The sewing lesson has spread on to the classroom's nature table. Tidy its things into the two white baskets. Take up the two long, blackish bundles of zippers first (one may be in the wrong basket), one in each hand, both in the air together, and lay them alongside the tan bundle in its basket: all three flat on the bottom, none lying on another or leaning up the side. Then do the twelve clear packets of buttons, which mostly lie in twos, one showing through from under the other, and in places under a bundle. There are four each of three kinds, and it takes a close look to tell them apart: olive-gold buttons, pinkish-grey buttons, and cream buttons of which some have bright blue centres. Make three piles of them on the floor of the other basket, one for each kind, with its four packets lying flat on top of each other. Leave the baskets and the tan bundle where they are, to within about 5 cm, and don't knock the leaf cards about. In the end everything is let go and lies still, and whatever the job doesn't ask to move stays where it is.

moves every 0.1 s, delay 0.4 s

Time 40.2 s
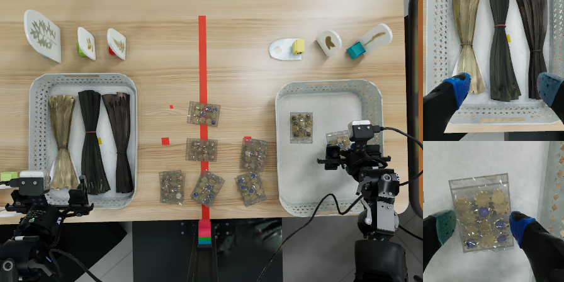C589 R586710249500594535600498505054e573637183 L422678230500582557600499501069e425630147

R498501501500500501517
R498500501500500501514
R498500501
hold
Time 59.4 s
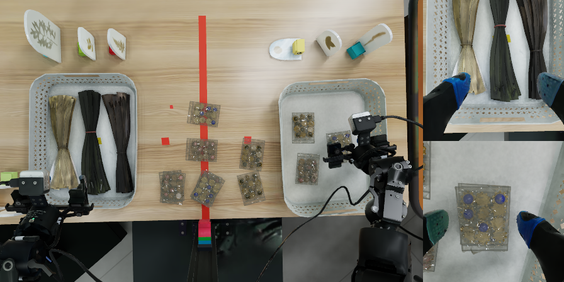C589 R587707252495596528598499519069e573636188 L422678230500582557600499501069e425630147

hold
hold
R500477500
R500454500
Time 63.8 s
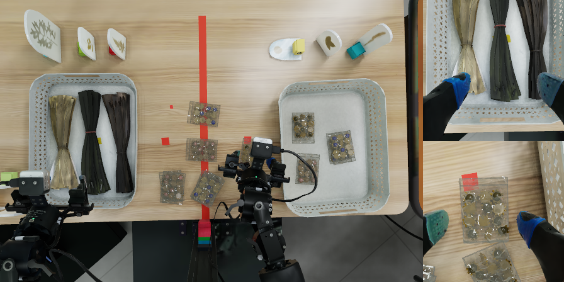C589 R529707243510588546599497484069e541650168 L422678230500582557600499501069e425630147

R500500501500500500460
R500500501500500500460
R500500501500500500460
R500500500500500500460
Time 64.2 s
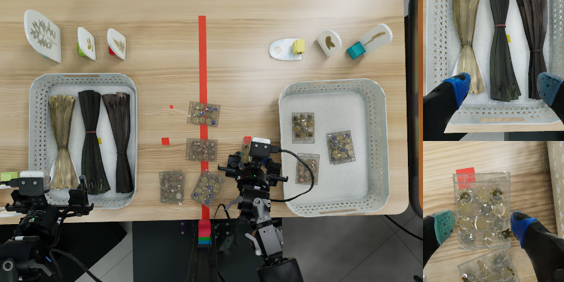C589 R529712243510589545599497484053e540650169 L422678230500582557600499501069e425630147

R501478501
R502457501500500501490
R505443507503500502490
R507443505503500503490
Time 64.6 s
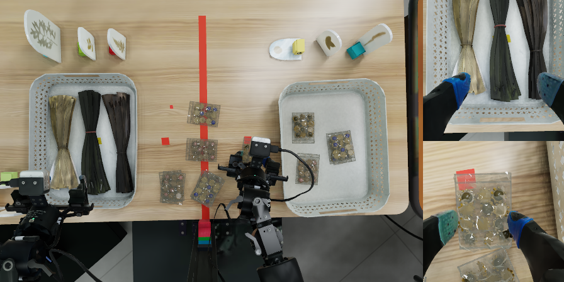C589 R529712243510589545599496484050e540650169 L422678230500582557600499501069e425630147

R505465504503500502490
R504485504
R502498500
R503499500
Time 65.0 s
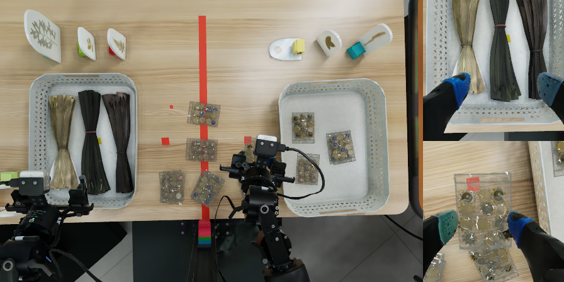C589 R529697244507590543599499485050e543650169 L422678230500582557600499501069e425630147

R502500500
R502500500
hold
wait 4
R514500506500497499490
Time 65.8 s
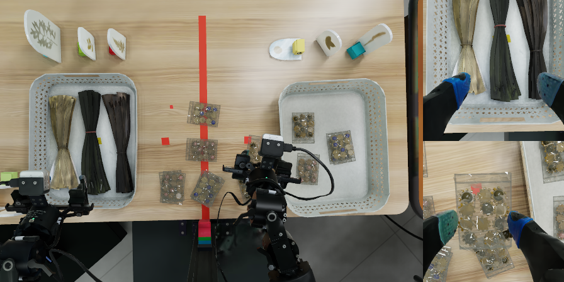C589 R530691245506589545599501485050e546650169 L422678230500582557600499501069e425630147

R528500512500493499490
R533499515500494498490
R532499515500494498490
R531500516500493499490
R532499515500494498490
R532502515500494498490
R532505515500493498490
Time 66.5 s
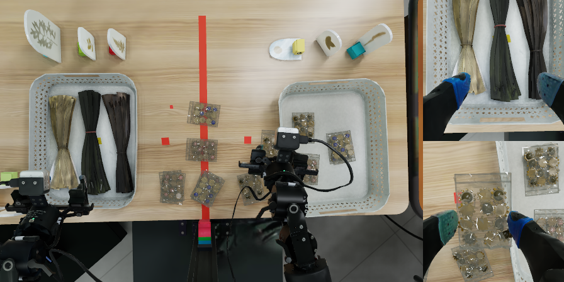C589 R538691248504589545600500491050e551649171 L422678230500582557600499501069e425630147

R530505513500495498490
R525514511
R519522509500498500490
R514520504
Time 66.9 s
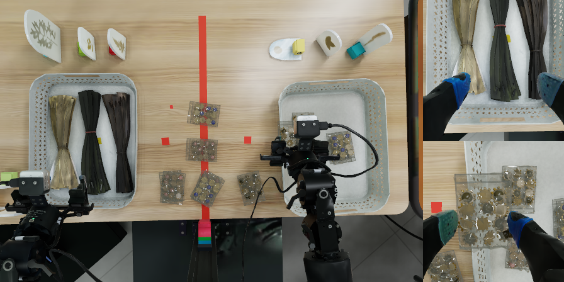C589 R549691254500589546600499502050e557647175 L422678230500582557600499501069e425630147

R508518503
R504517503
R503518501
R501515501
